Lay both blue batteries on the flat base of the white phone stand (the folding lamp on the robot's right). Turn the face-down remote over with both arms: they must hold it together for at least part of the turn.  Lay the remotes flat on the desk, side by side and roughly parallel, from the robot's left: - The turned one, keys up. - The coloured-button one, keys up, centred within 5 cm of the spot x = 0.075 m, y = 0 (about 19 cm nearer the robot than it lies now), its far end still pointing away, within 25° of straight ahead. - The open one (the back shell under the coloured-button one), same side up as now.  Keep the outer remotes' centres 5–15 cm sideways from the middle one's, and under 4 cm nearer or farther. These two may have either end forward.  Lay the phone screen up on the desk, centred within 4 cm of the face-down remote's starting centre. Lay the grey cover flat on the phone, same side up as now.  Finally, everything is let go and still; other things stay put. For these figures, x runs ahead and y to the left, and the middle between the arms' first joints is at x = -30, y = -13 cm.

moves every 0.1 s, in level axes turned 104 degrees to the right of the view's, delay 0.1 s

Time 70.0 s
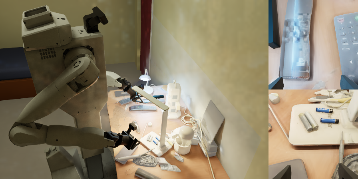C555 R607721440434558547558500581054e675667312 L486735422476571566597513522064e479684281

L491500502e487493505
L491500502499500501500e486492506
L486499503
L487499504499500501500
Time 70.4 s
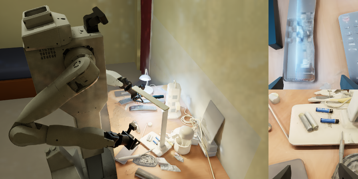C555 R607721440434558547558500581054e675667312 L484736423476572565597513521064e475682282

L489500503
L493500502
L494499501e491494502
L496498500e492494502
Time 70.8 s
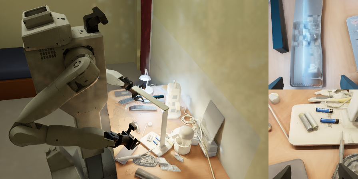C555 R607721440434558547558500581054e675667312 L481737424476573564597513521064e474682283

L494497501
L496498501
L497498501
hold
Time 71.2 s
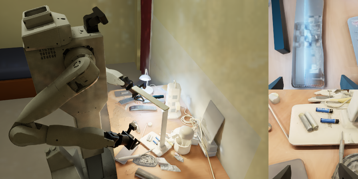C555 R607721440434558547558500581054e675667312 L481736424476573564597513520064e472681284

L497504502499500499500
L495507504
L493511507498499497500
L494511509498499496500
L498510509498500496500e495500513
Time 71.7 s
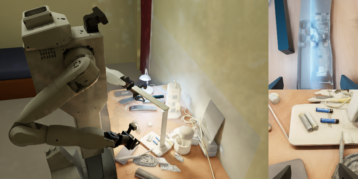C555 R607721440434558547558500581054e675667312 L478740425477575562597512521064e472681286

L499505506e493498510
L497502507500500499500
L496505504
L498508503499500498500
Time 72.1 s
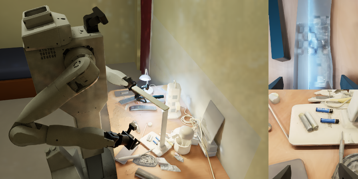C555 R607721440434558547558500581054e675667312 L477742427479576561597510521064e471681289

L499507504
L501504504
L501503504499500499500e494497507
L502504504e493496508
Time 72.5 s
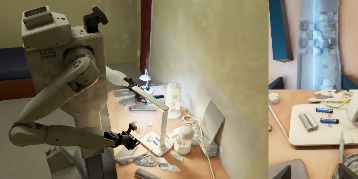C555 R607721440434558547558500581054e675667312 L476745428480578560597508521064e470681290

L499501504500500499470
L497500502500500500470
L500500500500500500484
L500500500500500500488
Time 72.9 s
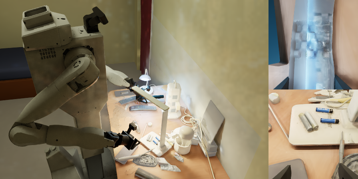C555 R607721440434558547558500581054e675667312 L476745429481578560597508521047e469681292

L500500500500500500488
L500500500500500499488
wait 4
L501495498500500501490
L503490497499500502490
L514481491
L526475487501502500490
L541477483501503499490
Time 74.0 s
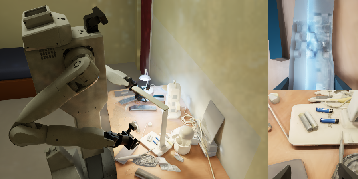C555 R607721440434558547558500581054e675667312 L479740427480578559597509521047e469680290

L548484480500503498490
L560491489500504498490e512509497
L566494497500505499490e518517507
L570498507501505498490
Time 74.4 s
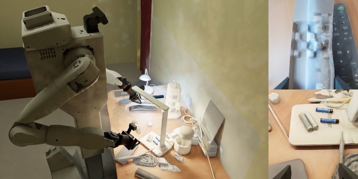C555 R607721440434558547558500581054e675667312 L497735420482578559598509517047e472682287

L568497514502504498490
L555506517502503499490
L547513517501503499490
L528519512
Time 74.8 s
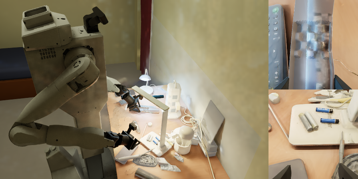C555 R607721440434558547558500581054e675667312 L521737425487578561599508512047e482690293

L513519508e516510506
L503514504e510505500
L499508502
L501503500501500500514
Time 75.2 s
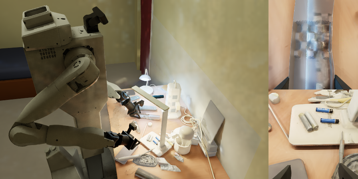C555 R607721440434558547558500581054e675667312 L526744427487579561599508510047e487694296

L502500501501500500512
L501499501500500500509
hold
hold
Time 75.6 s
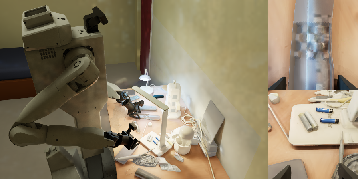C555 R607721440434558547558500581054e675667312 L526745427487578561599508511057e488694296

L502499501
hold
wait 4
R499500500 L500493499
R497500500 L500485499
